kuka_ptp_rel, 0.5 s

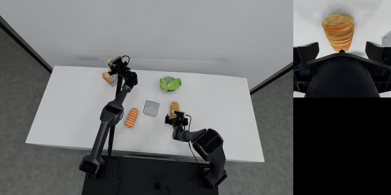R joints 36 121 -38 52 -35 -11, 340 -141 64, 68 -1 -73, 4 100 2, 95. L joints -17 159 -139 -99 -64 87, 641 315 200, 62 74 -26, -74 66 10, 33. Camera 51 44 1047, 39 2 -92, 7 -100 1

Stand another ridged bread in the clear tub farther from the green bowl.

R: PTP_REL {A1 0.04, A2 -0.01, A3 -0.04, A4 0.35, A5 0.06, A6 -0.24}
R: GRIP(96.0)
L: PTP_REL {A1 -0.18, A2 0.52, A3 -1.10, A4 -0.25, A5 -0.26, A6 0.58}
L: GRIP(22.8)
